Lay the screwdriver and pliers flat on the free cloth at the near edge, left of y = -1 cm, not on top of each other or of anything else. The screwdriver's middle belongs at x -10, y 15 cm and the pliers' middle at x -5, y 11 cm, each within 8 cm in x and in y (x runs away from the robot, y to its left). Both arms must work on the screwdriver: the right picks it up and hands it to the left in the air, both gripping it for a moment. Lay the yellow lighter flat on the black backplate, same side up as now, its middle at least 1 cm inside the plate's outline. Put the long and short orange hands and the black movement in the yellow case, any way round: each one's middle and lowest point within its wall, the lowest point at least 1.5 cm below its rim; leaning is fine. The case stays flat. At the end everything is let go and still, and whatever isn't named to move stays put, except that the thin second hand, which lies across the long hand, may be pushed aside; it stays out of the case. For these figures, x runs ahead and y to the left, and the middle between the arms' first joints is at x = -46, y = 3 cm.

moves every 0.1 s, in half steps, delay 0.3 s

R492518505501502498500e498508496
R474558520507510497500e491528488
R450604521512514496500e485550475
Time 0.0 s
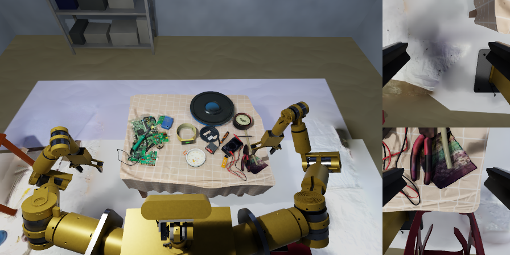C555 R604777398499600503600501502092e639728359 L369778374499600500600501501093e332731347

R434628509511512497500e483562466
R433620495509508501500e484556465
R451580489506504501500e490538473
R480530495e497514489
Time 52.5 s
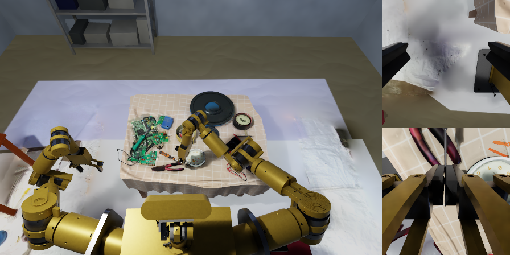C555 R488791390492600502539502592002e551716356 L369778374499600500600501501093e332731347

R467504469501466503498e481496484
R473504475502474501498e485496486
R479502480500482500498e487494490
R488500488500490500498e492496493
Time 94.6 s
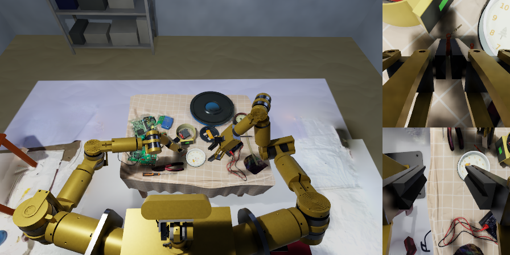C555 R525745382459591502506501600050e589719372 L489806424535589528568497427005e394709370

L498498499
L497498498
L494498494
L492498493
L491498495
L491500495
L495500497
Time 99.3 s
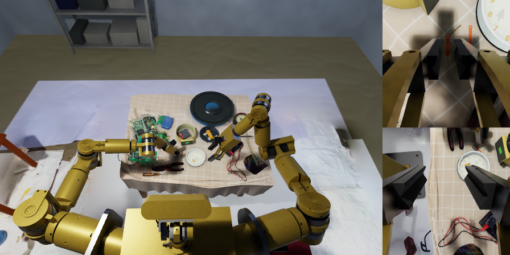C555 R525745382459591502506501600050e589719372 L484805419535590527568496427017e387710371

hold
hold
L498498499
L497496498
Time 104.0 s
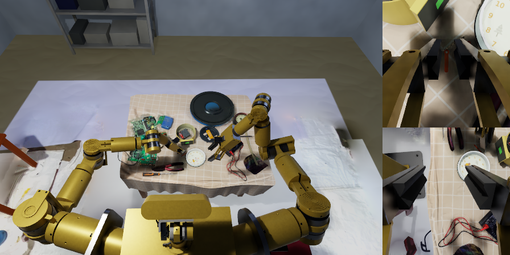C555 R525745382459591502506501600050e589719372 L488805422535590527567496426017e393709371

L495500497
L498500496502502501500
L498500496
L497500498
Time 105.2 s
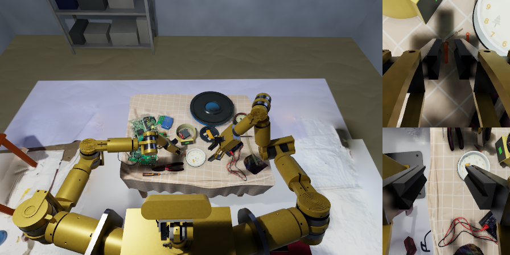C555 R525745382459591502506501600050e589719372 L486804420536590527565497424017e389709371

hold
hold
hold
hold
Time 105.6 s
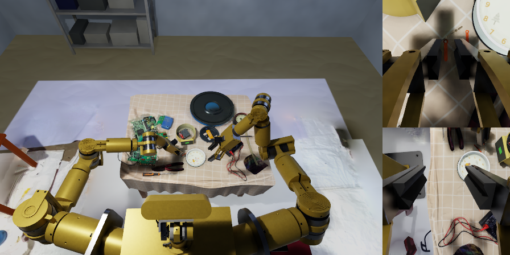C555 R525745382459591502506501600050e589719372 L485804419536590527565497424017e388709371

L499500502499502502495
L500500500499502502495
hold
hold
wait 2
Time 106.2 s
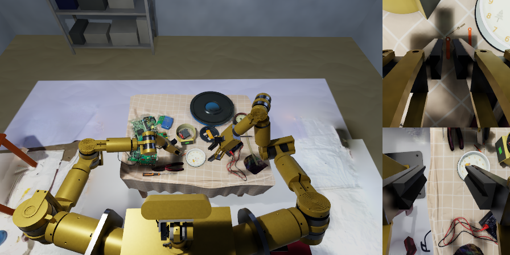C555 R525745382459591502506501600050e589719372 L485805420535590526565497424013e388709371

hold
hold
hold
L502502501
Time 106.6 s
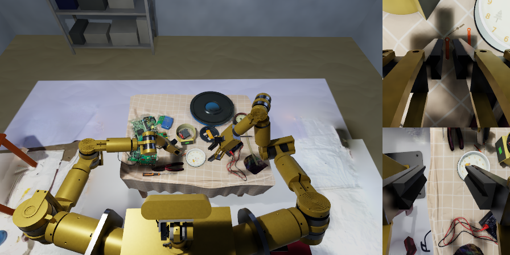C555 R525745382459591502506501600050e589719372 L485805419535590526565497424013e388709371

L501502503
L501502503
L501504503501498498500
L502504501
L501506498
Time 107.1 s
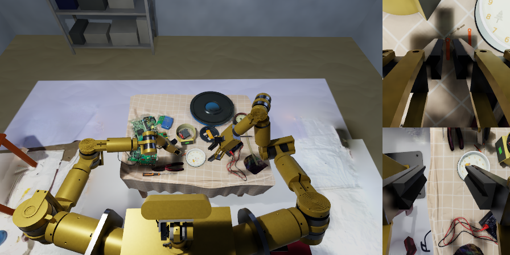C555 R525745382459591502506501600050e589719372 L485805420535590526565497424013e389709371

L500504500
L500504500
L500504500
L500506500
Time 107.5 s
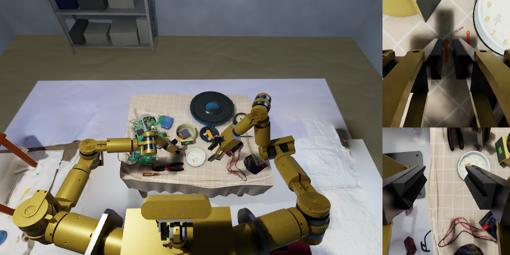C555 R525745382459591502506501600050e589719372 L486805420536589527565497424013e389709371

L500506500
L500500500
hold
L500500500
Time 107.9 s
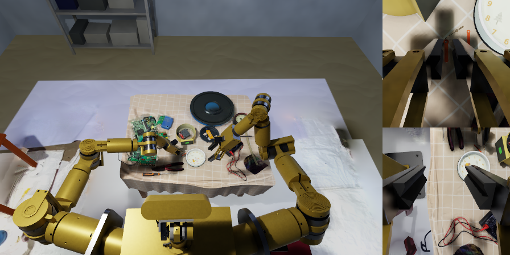C555 R525745382459591502506501600050e589719372 L486805420536589527565497424013e389710371

L498498499
hold
hold
hold
L501502498
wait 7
L500502500
hold
hold
hold
hold
hold
hold
L500500500500500500495
L500500500500500500495
hold
hold
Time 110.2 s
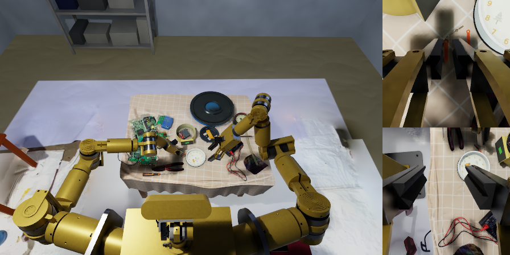C555 R525745382459591502506501600050e589719372 L486805420536589527565497424011e389710371

hold
hold
hold
hold
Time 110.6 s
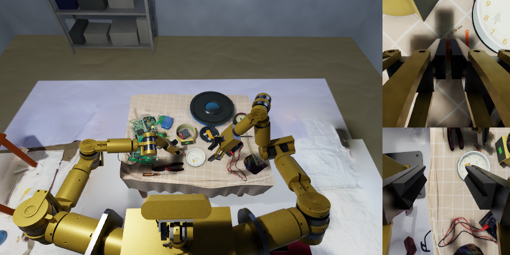C555 R525745382459591502506501600050e589719372 L486805419536589527565497424006e388710371

L497496498
L495494497
L495490497
L495488497
L497466498
L498448499
L512444526506498494500
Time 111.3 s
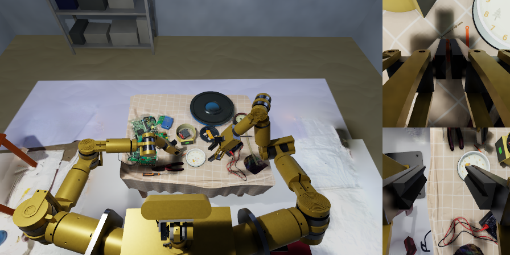C555 R525745382459591502506501600050e589719372 L485805418535590526565497424005e387708372

L521450550510494492500
L521454555512492491500
L524452554512492491500
L523454551510492492500
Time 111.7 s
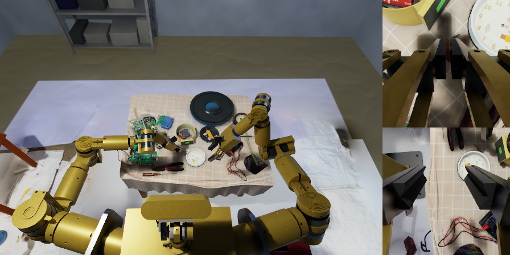C555 R525745382459591502506501600050e589719372 L486795423537588530567497426005e387705372

L525454552511492490500
L515472530508496495500
L505492508
hold
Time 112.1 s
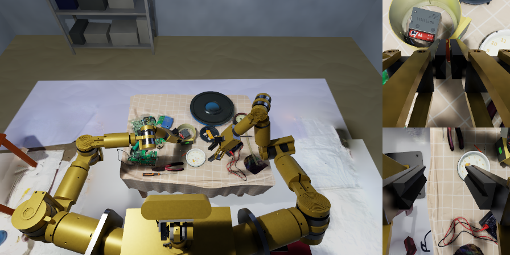C555 R525745382459591502506501600050e589719372 L491785434541582540571498430005e388703373

hold
hold
hold
L508494507501502498500e501506498
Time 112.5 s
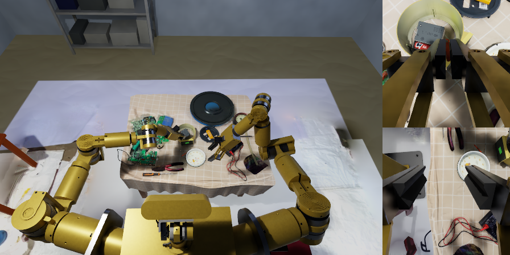C555 R525745382459591502506501600050e589719372 L491784435541582541571499430005e390703372

L526478527506502494500e515520495
L542466546510502492500e531534488
L546474551510500492500e546548481
L536496549507498492500e552556475
L520528537500496496500e554560469
L502556520494494499500e552554468
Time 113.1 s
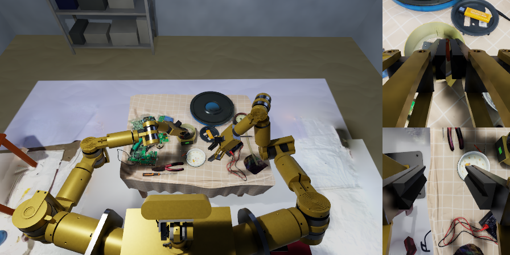C555 R525745382459591502506501600050e589719372 L498777446545576546571501429005e394709370

L496568500490496501500e541544471
L495552492492498502500e527526482
L502524492e512510491
L502506497
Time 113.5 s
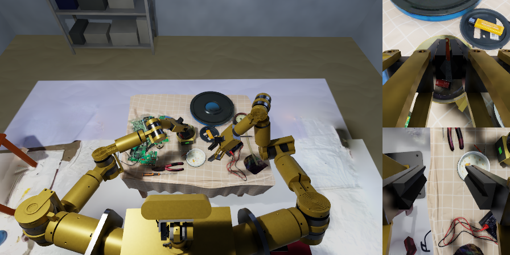C555 R525745382459591502506501600050e589719372 L498785452544577547572500431005e403718365

hold
hold
hold
L498512499
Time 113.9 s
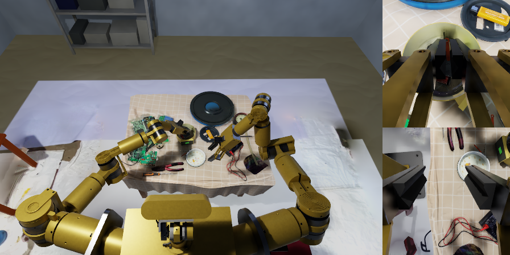C555 R525745382459591502506501600050e589719372 L498789451544578545573499431005e406721363

L497524498498500503500
L496530495
L499524495
L498520496
L498518499e504496500
L500516500e504494500
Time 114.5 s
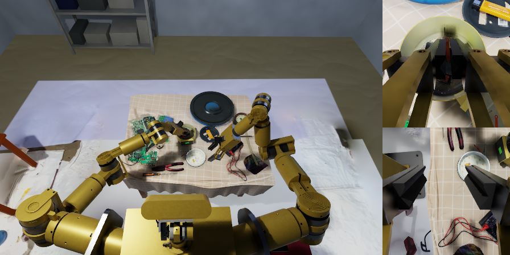C555 R525745382459591502506501600050e589719372 L498793450543579545573499431005e406721363

L496514502
L498508499499500502521
L498502499499500502521
L500500500500500500515
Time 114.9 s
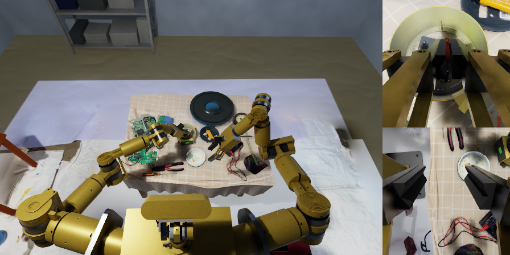C555 R525745382459591502506501600050e589719372 L498796450543579545572500431005e406722362

hold
hold
hold
hold
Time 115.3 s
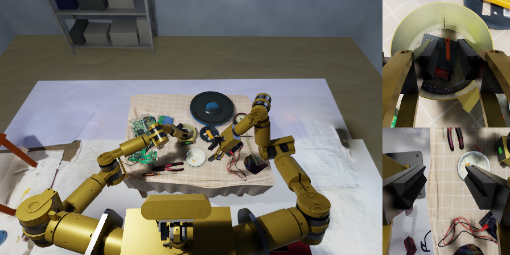C555 R525745382459591502506501600050e589719372 L497797450542579544573500431026e406722363

L500470500
L500440500
L496434479490504508500
L488444453479510515500
L494438445478510517500
L492440444478510517500
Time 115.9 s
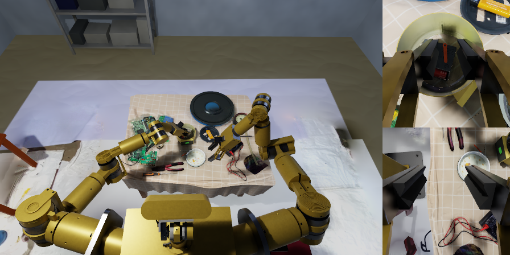C555 R525745382459591502506501600050e589719372 L495790447540582540572500431026e408716364

L502460469488506509500
L508480495
Le492498505
Le490500505
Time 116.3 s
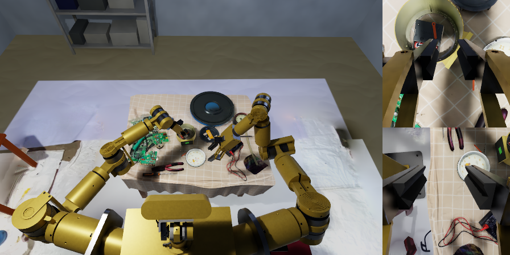C555 R525745382459591502506501600050e589719372 L494780438533591526567497426026e416703364

L497498505
L499498502
Le491506504
hold
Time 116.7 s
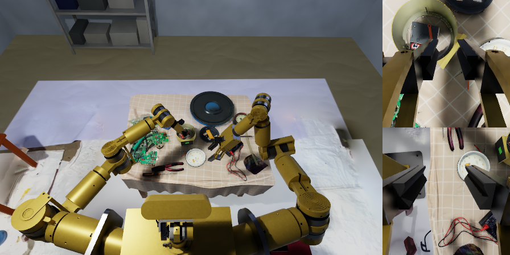C555 R525745382459591502506501600050e589719372 L494780437532591525567496426026e418701363

hold
hold
hold
hold
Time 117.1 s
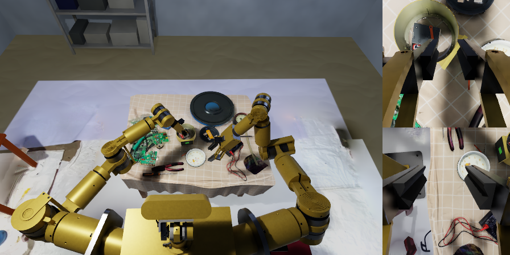C555 R525745382459591502506501600050e589719372 L495780437533591525567496426026e418701363

L499508495e488510504
L499524478499502502500e480526506
L493544461496504502500e471542506
L489558444493506503500e464556506
L483564439493506503500e457564502
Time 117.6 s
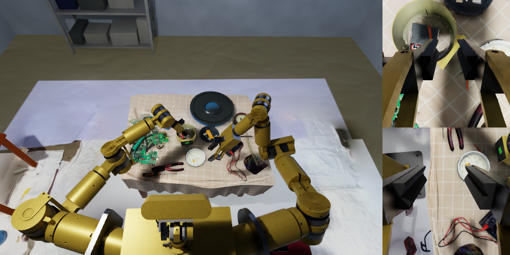C555 R525745382459591502506501600050e589719372 L495781435532591525567497426026e416704364

L483558436e452568499
L481550439e449568495
L480540448e454560491
L484528460499502497500e463548492
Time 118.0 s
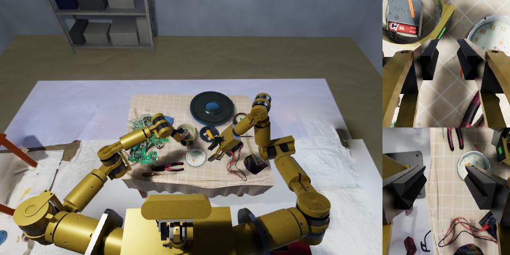C555 R525745382459591502506501600050e589719372 L492792423531593521565495424026e408714365

L489516475e474532493
L492508490e488514497
hold
hold
